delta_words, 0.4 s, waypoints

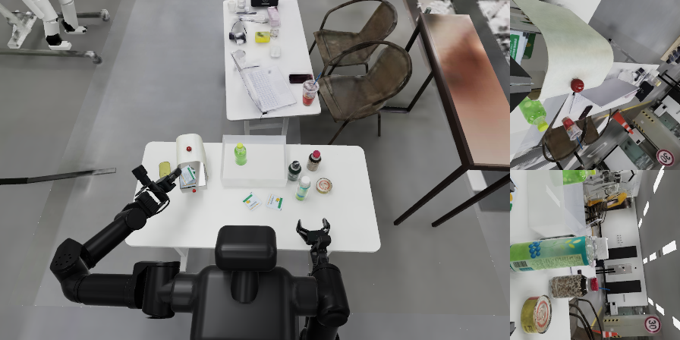R 255 1322 488, -10 2 99, 99 9 10, 107. L -334 1172 638, 37 38 85, 75 -66 -3, 2. Camera 1422, 0 88 48, 100 0 0

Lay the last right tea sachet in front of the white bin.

L left 16 up 24 near 19 tipleft 1 close 2
